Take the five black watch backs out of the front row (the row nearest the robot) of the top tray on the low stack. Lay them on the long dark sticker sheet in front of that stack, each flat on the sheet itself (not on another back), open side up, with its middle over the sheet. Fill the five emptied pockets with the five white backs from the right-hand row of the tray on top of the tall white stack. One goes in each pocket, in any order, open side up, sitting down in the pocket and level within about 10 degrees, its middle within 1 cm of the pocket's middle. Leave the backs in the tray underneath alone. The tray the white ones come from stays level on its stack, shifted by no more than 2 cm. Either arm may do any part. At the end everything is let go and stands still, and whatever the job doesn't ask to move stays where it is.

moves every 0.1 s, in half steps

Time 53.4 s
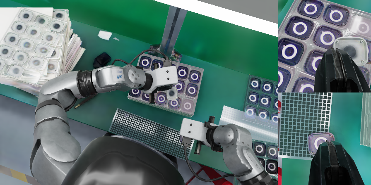C577 R536669255459591508525502597000e569614209 L525661291573568504508498400002e449625278

R497498497 L531498485503512503500e531506505
R498500496501496501500 L529496487504510501500
L528494491506510503500
R499500499 L524490495506508500500
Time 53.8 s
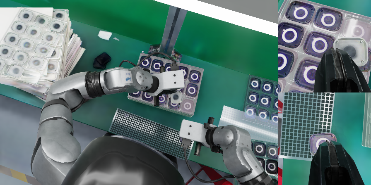C577 R536670255459591508523502597000e569614208 L529663288571571501503498400002e455627278

R501500499 L524492490504510501500
R501500499 L522492491504508501500
R501500499 L522490491506508500500
L518490495504506498500
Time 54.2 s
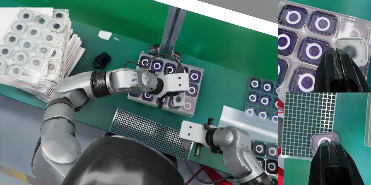C577 R536670254459591508523502597000e569614208 L532664286569572498500497400002e458626279

R501498499 L517488497506512500500
R501498499 L518488495506516503500
R500498500 L520488494504518504500
R497498500 L518490493504516504500
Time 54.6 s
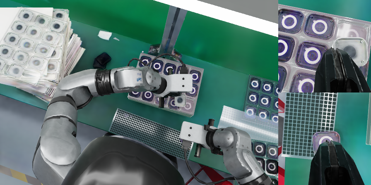C577 R536670253459591508523503597000e569614208 L533664286567574495495498400002e460625280

L517490494504516504500
R499498499 L515490493504516504500
R500498500 L517490494506516503500
R499500499 L517488494506516503500
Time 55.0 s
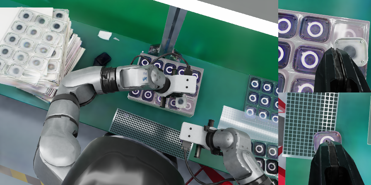C577 R536671253459591508523502597000e569614207 L534664284563577490487498401002e463623282

L520488494506516503500
L520488494506516503500
R497498500503496500500 L517488494506516503500
R499498499 L515488495506516503500
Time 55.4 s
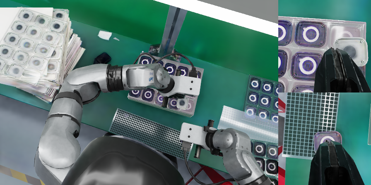C577 R536671253459591508523502597000e569614207 L535664283559580486480497402002e466621283

L515488495506516503500
L516488498506510500500
L513486501506506497500
L511484503506504497500
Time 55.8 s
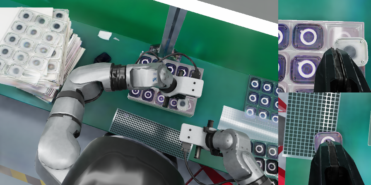C577 R536671252459591508522501598000e569613207 L536665283557581484476497403002e468619283

L510484501506504497500
L510484501506504497500
L508488500503504497500
L507492498
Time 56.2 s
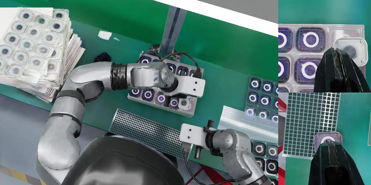C577 R536671252459591508522501598000e569613207 L537663283557581485475499403002e468619284

L504496498
hold
hold
hold
R502504507500500500514 L504504501
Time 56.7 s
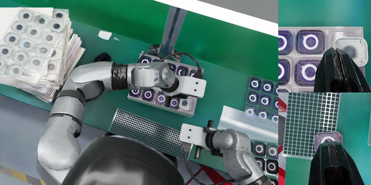C577 R536671253459591508522501598001e569613207 L538663283557580484474500403002e469619284

R502508513500500500513 L506506500
R505510515500500500510 L508508500
R505510513 L510508498
R505510513 L507508501
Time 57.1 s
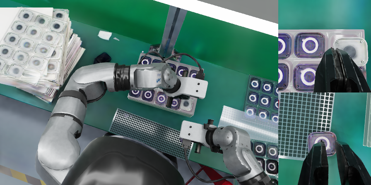C577 R537672255459591509522500598013e569615208 L539664282557580484474499403002e470619283

R505508513 L507508501
R503508511 L506506500
R503506508 L503504500
R500506506 L503504500
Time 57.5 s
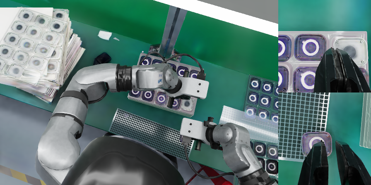C577 R537673257459591509522500598013e568616210 L540665283557580484474500403002e471619283

R502508504 L503506500
R500510506 L503508500
R502510507 L501508499
R502510507 L500510497
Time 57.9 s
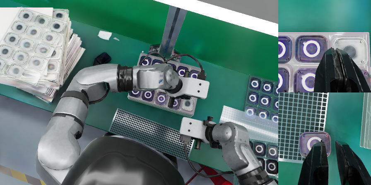C577 R537674257459591509522501598013e568616210 L540665283558580485474500403002e471620283

R502508507 L500510497
R500508506 L500512497
R500510503 L500512497
R500510503 L500512497
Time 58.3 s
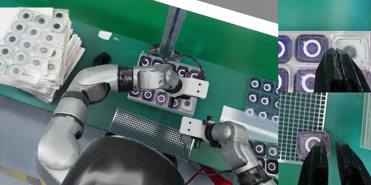C577 R537676258459591508522501598013e568617211 L540667283558580485475500403002e471620283

R500510503 L499510499
R499510501 L499510499
R499506501 L498508496
R500504500 L497508497
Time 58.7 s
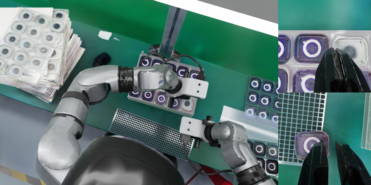C577 R537677258459591508522501598013e567618211 L540667283558580485475500403002e471620282

L498506496
L498504496
L498504496
L498504496
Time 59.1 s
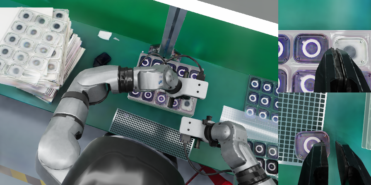C577 R537677258459591508522501598013e567618211 L540668283558580485475500403002e471621282

L497504497
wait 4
R499502501 L500502497500502500514
R499506501 L500502497500502500509
R500504500 L500500500500502500506
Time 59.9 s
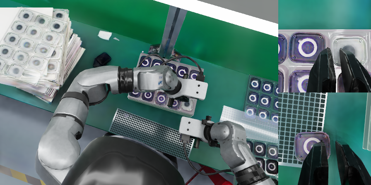C577 R537678258459591508522501598013e567618211 L540668283557580484474500403010e471621282

hold
R503500500500500500488
R503500500500500500488
hold
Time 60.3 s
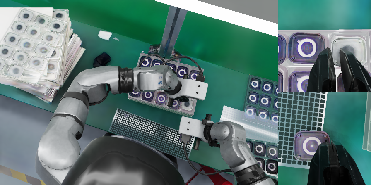C577 R537678258458591508521501598001e567618212 L540668282557580484474499404010e471621282

hold
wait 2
R500496500 L501492501
R500490500 L500486500
R500486500 L501480499
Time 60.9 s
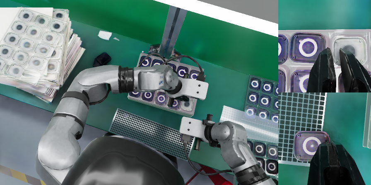C577 R538678258459591508522501598001e567618211 L540668283557581485474500404010e472620282

R496482502 L501474499
R493482499 L503470500
R491484497 L501470499
R491488492 L494474500496486493500
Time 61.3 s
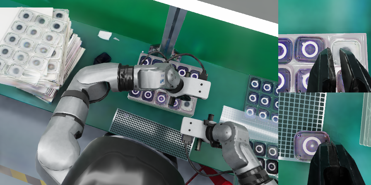C577 R538675257460591509522500598001e568616211 L540664282557581485474500403010e471619283

R490492487 L487478505497472489500
R490496487 L479478508497472489500
R490498490 L478476509498482490500
R491500492 L473478513498488493500
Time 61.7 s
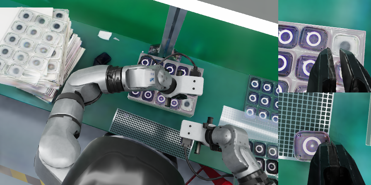C577 R537675255460591508522501598001e568616209 L536661284562578492487500401010e466622282

R491502492 L473480508498490493500
R491502492 L472480506498490496500
R491504489 L472480506498490496500
R493504490 L470482508498490496500
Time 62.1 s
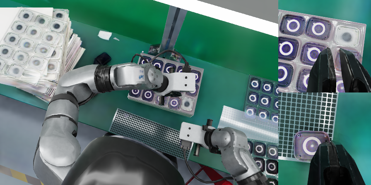C577 R537676254459591508522501598001e568616208 L531658286564577496493500400010e461622282

R493502490 L472484509497490494500
R493502493 L470484508500490494500
R494504494 L472484506500490494500
R493504499 L469484506500490494500
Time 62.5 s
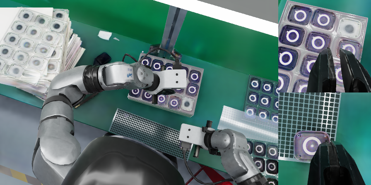C577 R537676253459591508522501598001e568616207 L526656287566575499499500400010e455623281

R494506497 L470484508500490494500
R494506497 L468484508500490494500
R494506497 L469484506500490494500
R494506497 L468484508498490496500
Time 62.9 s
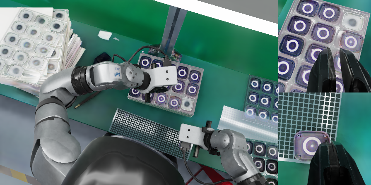C577 R537677253459591508522501598001e568616207 L521654289568573503505500400010e450623280

R494506497 L470486508498492496500
R494506497500500503514 L469486506498490496500
R494504497500500503510 L469488506500490494500
R494502497499500501506 L469486506500490494500
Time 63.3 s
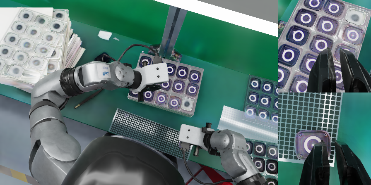C577 R537677253459591509522501597011e568616207 L516653290569572507511499401010e444623278

R493500499 L468486508501490496500
R493500499 L469484506500490494500
R494500500 L468486505500490494500
R496500499 L468486508501490496500
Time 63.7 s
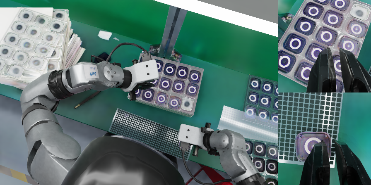C577 R536678253459591508523501597010e568617207 L510651292570571511517499401010e439622275

L470486508501490496500
R499498501 L469486506501490496500
R500496500 L468488505500490494500
R500496500 L466486506501490496500
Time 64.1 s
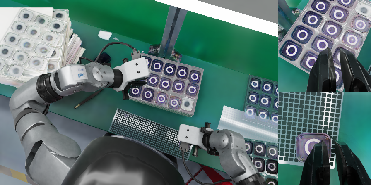C577 R536677253458591508522501598010e568617207 L505649293570569516523499403010e433621271

R500494500 L469486506501490496500
R503494500 L468486505501490496500
R504494501 L468486505501490496500
R504494501 L468486505501490496500
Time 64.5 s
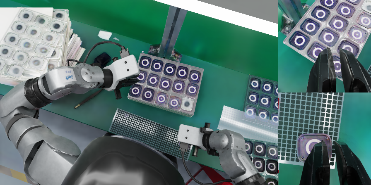C577 R536677252459591508522501598010e568616207 L499647294570568521529500404010e428619267

R503494503 L470486505501492496500
R503492503 L469486506501492496500
R501492501 L469486506503492497500
R501490501 L466486506503490497500
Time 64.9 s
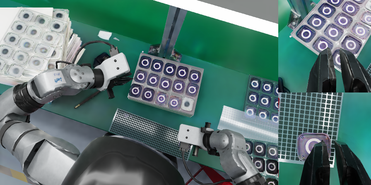C577 R536676253459591508522501598010e568616207 L494646295570567525534499406010e425617263

R501490501 L466486506503490497500
R501490501 L466486506503490497500
R501490501 L466484506503490497500
R501490501 L466486506501490499500e480480472
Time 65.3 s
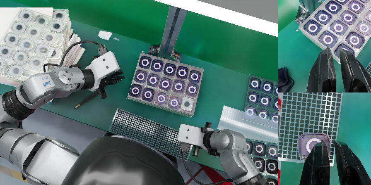C577 R536675253459591508522501598010e568615207 L488644296570565530541498409010e421616257

R501492501 L468486508503490500500e481482474
R501492501 L469486506501492499500
R501492501 L468488505501490499500
R501490501 L466490504501490499500
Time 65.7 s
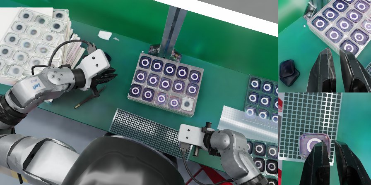C577 R536674253459591508522501598010e568615207 L483642297569564534546498411010e418614253

R503490503 L465490505503490500500
R504490501 L463490504501490501500
R501490501 L462490505501488501500
R501490501 L462492505500488503500
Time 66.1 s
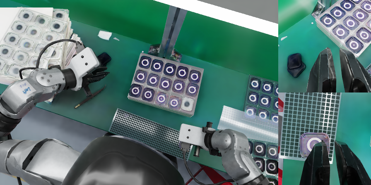C577 R536673253459591508522501598010e569614207 L477640298567563539551499414010e417614248

R501492501 L463494504500490503500
R502490507 L465494502500490503500
R499486516 L463496501499490501500e490482473
R498484520 L463494501497490503500e491480475
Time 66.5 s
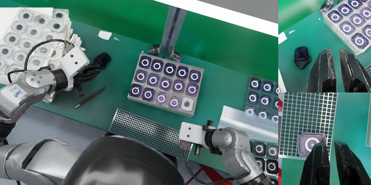C577 R536672254460591508522501598010e569614208 L472639298565563543556499417010e416614244

R495484520500502503500 L463492504499490501500
R496486518 L465488505499490501500
R498486520 L460494501497488503500
R499486521500504503500 L459496502497488503500
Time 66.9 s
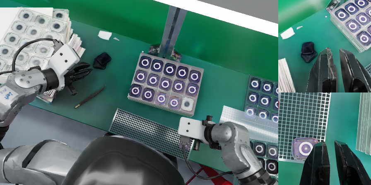C577 R535669257459591509521500598010e569614211 L466637299562563547561499421010e415612241

R499488518 L462496502497488503500
R499490521 L462496502497488503500
R498490523 L460496501496488504500
R499492524 L459496499496488504500
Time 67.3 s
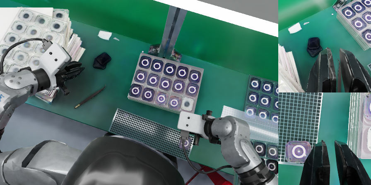C577 R534667261458590510522500598010e569615214 L461636299559563550566499425010e415612238

R499494521499504501500 L458496501494488506500
R499494521 L458496501496488504500
R500494523499504504500 L458496501494488506500
R499492524 L458496501496488504500e495478485
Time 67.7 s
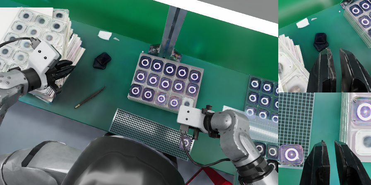C577 R534666265458590510523500597010e568616217 L455634300555565553570499429010e415610236

R499494521 L460496501496488504500
R498492523 L463494501496490504500
R498494523 L463492501496490504500
R499492524499504501500 L459494499494490506500
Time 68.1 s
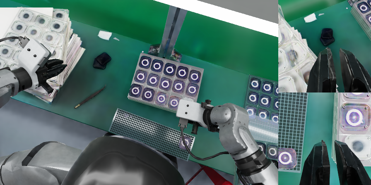C577 R533665269457590510523500597010e567616220 L449633300551566555574499433010e414608234

R499492524 L459494499494488506500
R499494524 L458494501494488506500
R499494524 L458494501493488504500
R501494525500504500500 L456496500493488507500
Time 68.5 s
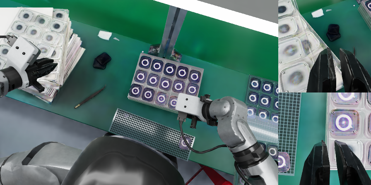C577 R532664272456589510524501597010e566616224 L443632300547568557578499437010e414606233

R502492524 L462496499494490506500
R502492524 L462496499494490506500
R502492524 L460494501494490506500
R499492524 L460496501493490507500
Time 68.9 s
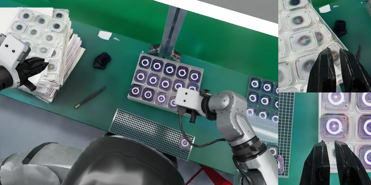C577 R532663276456589510524501597010e565616227 L437631301542570557581499442010e414604232

R499492524500504500500 L463496501493490507500
R502494521 L465496499493492504500
R503494520 L467496499493492504500
R503494520 L470496499494492506500
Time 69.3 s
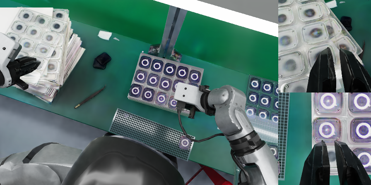C577 R531663278456589510526501597010e564616230 L433630301539572557583498445010e413603232

R502494518 L475496501496494504500
R502494518 L474498498496494504500
R503492517 L476498499496494504500
R503492517 L479498499497496506500
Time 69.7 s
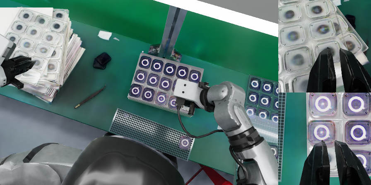C577 R531662281456589510526502597010e563616232 L430630301537573557585498447010e413601232

R503494514 L480498500496496504500
R500494514 L482498499496496504500
R500494514501502499500 L482498499494492506500
R502496516 L482500499490488507500
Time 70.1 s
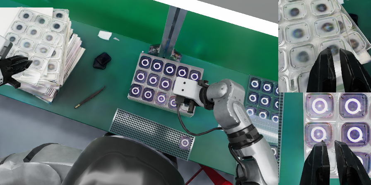C577 R531662282456589510526502597010e563615233 L428629301535574557586499449010e413601233

R502496516500504497500 L482500499487484507500
R502496516 L483502498487484507500
R502496516 L484502496489484506500
R502500513503504497500 L487504499489484506500
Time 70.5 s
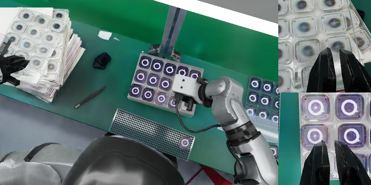C577 R530662284457590510527502596010e562615235 L426629301527579556590499457010e413599235

R500502511 L489504500489484506500
R500502511501502496500 L487506499486484506500
R497502511 L486508497486484506500e500474514
R500502511 L487508499487486505500e500470508
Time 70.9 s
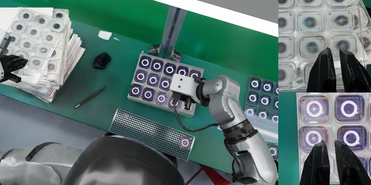C577 R529663284458590510527502596010e561616236 L424630301520583552594500465010e413598238

R503500508 L493504499493492502500
R503498508
R503496508
R503496508 L496500499
